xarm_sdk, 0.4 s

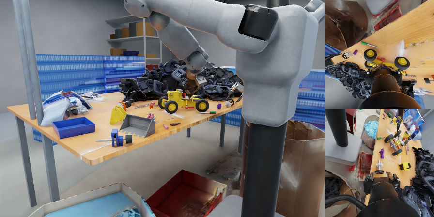R 336 -408 38, 40 47 -79, 86 12 50, 58. L 426 -79 85, 48 -50 -72, 50 83 -25, 0. Camera -249 853 295, 67 -71 -23, -73 -68 0
right.set_servo_cartesian([336.4, -408.5, 37.7, 147.6, -20.7, 110.6])
right.set_gripper_position(561)
left.set_servo_cartesian([426.4, -79.5, 85.2, -160.8, 40.2, 161.7])
left.set_gripper_position(0)

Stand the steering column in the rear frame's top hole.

right.set_servo_cartesian([337.8, -405.5, 30.0, 148.0, -20.7, 110.4])
right.set_gripper_position(177)
left.set_servo_cartesian([426.3, -79.3, 85.2, -160.9, 40.2, 161.7])
left.set_gripper_position(3)
